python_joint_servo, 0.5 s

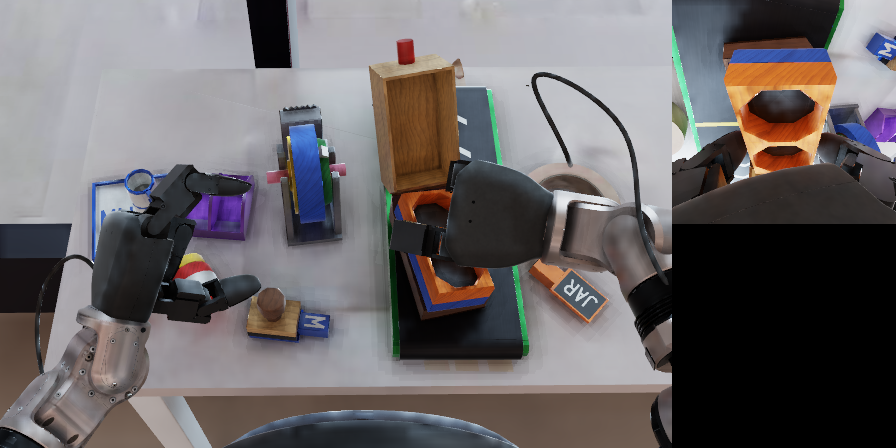R joints -42 -39 31 29 -97 -47 -51, 336 -79 89, 43 30 -85, -25 95 20, 55, tips -14 43 129, -16 108 126, -47 34 57. L joints -4 45 -26 -3 7 -24 35, 286 92 161, 25 -96 -13, 65 6 76, 72, tips 32 35 121, 34 118 127, 51 33 44. Camera -14 10 694, 51 1 -86, 3 -100 0
right.servo_j([-0.726, -0.672, 0.538, 0.499, -1.697, -0.827, -0.890])
right.gripper.move(0.055)
right.move_thumb(-0.014, 0.043, 0.129)
right.move_index(-0.016, 0.108, 0.126)
right.move_middle(-0.047, 0.034, 0.057)
left.servo_j([-0.077, 0.787, -0.446, -0.045, 0.120, -0.412, 0.607])
left.gripper.move(0.072)
left.move_thumb(0.032, 0.035, 0.121)
left.move_index(0.034, 0.118, 0.127)
left.move_middle(0.051, 0.033, 0.044)

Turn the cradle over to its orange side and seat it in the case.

right.servo_j([-0.731, -0.676, 0.534, 0.495, -1.700, -0.817, -0.884])
right.gripper.move(0.011)
right.move_thumb(-0.014, 0.044, 0.129)
left.servo_j([-0.070, 0.796, -0.443, -0.048, 0.125, -0.410, 0.606])
left.gripper.move(0.078)
left.move_thumb(0.032, 0.036, 0.121)
left.move_index(0.034, 0.117, 0.127)
